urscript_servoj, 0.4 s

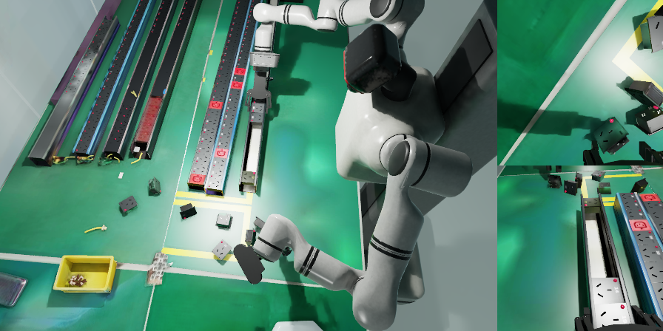R joints 28 90 -86 -43 -101 -90 71, 322 -262 70, 0 57 -82, 100 -1 0, 61. L joints -11 -85 105 98 110 89 121, 208 231 67, -9 -33 -94, 60 -77 21, 61. Camera 262 546 1014, 6 -51 -86, -99 -11 0
servoj([0.4938, 1.5624, -1.5018, -0.7426, -1.7676, -1.5661, 1.2341]) # right
rq_move(4) # right
servoj([-0.1939, -1.4875, 1.8399, 1.7125, 1.9143, 1.5558, 2.1091]) # left
rq_move(5) # left

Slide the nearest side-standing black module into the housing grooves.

rq_move(171) # right
servoj([-0.1877, -1.4958, 1.7467, 1.4491, 1.7520, 1.5692, 2.1374]) # left
rq_move(4) # left
